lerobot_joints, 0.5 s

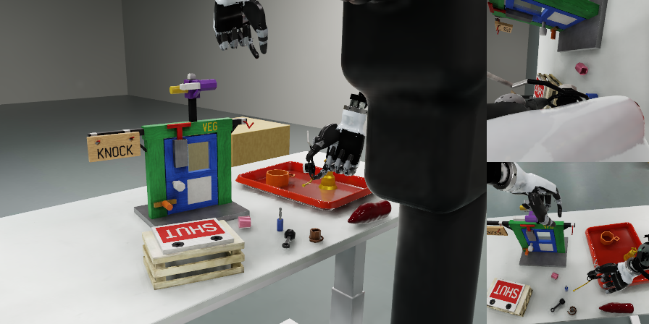R joints 76 -37 -19 100 39 -31 -24, 316 -82 122, 32 85 -41, 7 -46 -89, 46, tips -28 99 193, -36 171 215, -42 112 160, -63 117 152, -84 123 145. L joints -134 29 32 -95 14 -17 20, 375 22 377, -37 -44 -82, 91 -35 -23, 36, tips 22 116 189, 23 188 198, 32 129 148, 54 134 141, 75 138 136. Camera -334 658 391, 74 -62 -25, -64 -77 0
{"right_j1.pos": 76.4, "right_j2.pos": -36.6, "right_j3.pos": -18.8, "right_j4.pos": 100.4, "right_j5.pos": 39.3, "right_j6.pos": -30.5, "right_j7.pos": -23.7, "right_grip.pos": 49, "right_thumb_x.pos": -28.4, "right_thumb_y.pos": 98.7, "right_thumb_z.pos": 192.7, "right_index_x.pos": -35.6, "right_index_y.pos": 171.4, "right_index_z.pos": 214.5, "right_middle_x.pos": -42.2, "right_middle_y.pos": 112.4, "right_middle_z.pos": 160.4, "right_ring_x.pos": -63.0, "right_ring_y.pos": 117.2, "right_ring_z.pos": 152.1, "right_little_x.pos": -83.8, "right_little_y.pos": 122.6, "right_little_z.pos": 145.1, "left_j1.pos": -133.8, "left_j2.pos": 29.1, "left_j3.pos": 32.3, "left_j4.pos": -95.2, "left_j5.pos": 14.0, "left_j6.pos": -17.4, "left_j7.pos": 19.8, "left_grip.pos": 40, "left_thumb_x.pos": 22.1, "left_thumb_y.pos": 115.5, "left_thumb_z.pos": 188.7, "left_index_x.pos": 23.2, "left_index_y.pos": 187.9, "left_index_z.pos": 197.8, "left_middle_x.pos": 32.2, "left_middle_y.pos": 129.2, "left_middle_z.pos": 147.6, "left_ring_x.pos": 53.9, "left_ring_y.pos": 133.9, "left_ring_z.pos": 141.5, "left_little_x.pos": 75.3, "left_little_y.pos": 137.8, "left_little_z.pos": 135.7}

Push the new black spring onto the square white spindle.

{"right_j1.pos": 90.5, "right_j2.pos": -30.3, "right_j3.pos": -30.3, "right_j4.pos": 105.8, "right_j5.pos": 23.8, "right_j6.pos": -26.6, "right_j7.pos": -24.2, "right_grip.pos": 0, "right_thumb_x.pos": -28.4, "right_thumb_y.pos": 98.5, "right_thumb_z.pos": 192.7, "right_index_x.pos": -35.5, "right_index_y.pos": 171.5, "right_index_z.pos": 214.5, "right_middle_x.pos": -42.2, "right_middle_y.pos": 112.4, "right_middle_z.pos": 160.4, "right_ring_x.pos": -63.0, "right_ring_y.pos": 117.2, "right_ring_z.pos": 152.1, "right_little_x.pos": -83.8, "right_little_y.pos": 122.6, "right_little_z.pos": 145.1, "left_j1.pos": -114.9, "left_j2.pos": 21.4, "left_j3.pos": 33.5, "left_j4.pos": -97.2, "left_j5.pos": 27.5, "left_j6.pos": -0.6, "left_j7.pos": 5.1, "left_grip.pos": 46, "left_thumb_x.pos": 22.2, "left_thumb_y.pos": 116.2, "left_thumb_z.pos": 188.7, "left_index_x.pos": 23.3, "left_index_y.pos": 187.6, "left_index_z.pos": 197.9, "left_middle_x.pos": 32.2, "left_middle_y.pos": 129.2, "left_middle_z.pos": 147.6, "left_ring_x.pos": 53.9, "left_ring_y.pos": 133.9, "left_ring_z.pos": 141.5, "left_little_x.pos": 75.3, "left_little_y.pos": 137.8, "left_little_z.pos": 135.7}
